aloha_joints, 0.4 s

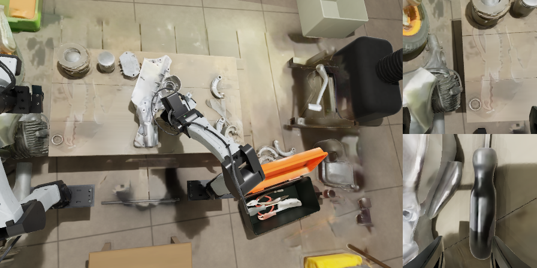R joints 33 94 54 -31 6 70, 299 -108 300, 34 9 -94, -56 -78 -28, 41. L joints 12 78 99 -85 5 12, 275 321 563, 46 0 -89, -3 -100 -2, 97. Camera 28 21 1278, 19 -25 -95, -4 -97 24
[0.206, 1.353, 1.733, -1.479, 0.093, 0.216, 0.98, 0.576, 1.634, 0.938, -0.533, 0.112, 1.214, 0.42]

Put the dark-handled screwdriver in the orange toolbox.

[0.206, 1.353, 1.733, -1.479, 0.093, 0.216, 0.98, 0.567, 1.717, 0.888, -0.441, 0.113, 1.217, 0.42]
